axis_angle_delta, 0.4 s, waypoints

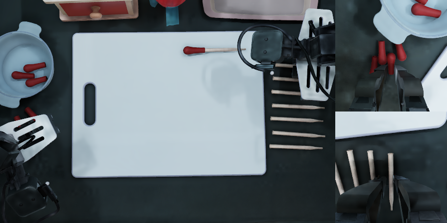R -1 -267 13, 0 0 -100, 99 -11 0, 5. L -123 230 17, 3 -4 -100, 43 -90 4, 9. Camera -129 -5 714, 7 -2 -100, -2 -100 2

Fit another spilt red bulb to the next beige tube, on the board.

right position: -0.9 1.5 4.1; rotation: 0.96 0.06 -0.29 13.9; gripper: 0.0
left position: 0.6 -0.6 3.7; rotation: -0.88 0.44 -0.17 9.0; gripper: 0.0
